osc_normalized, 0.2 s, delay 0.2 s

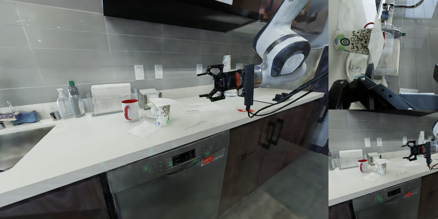R 544 21 189, 55 82 -15, 8 13 99, 87. Camera 131 353 252, 88 -36 -31, -39 -92 -4

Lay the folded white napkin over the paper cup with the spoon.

[0.000, 0.000, 0.000, 0.000, 0.000, 0.000, -0.99]
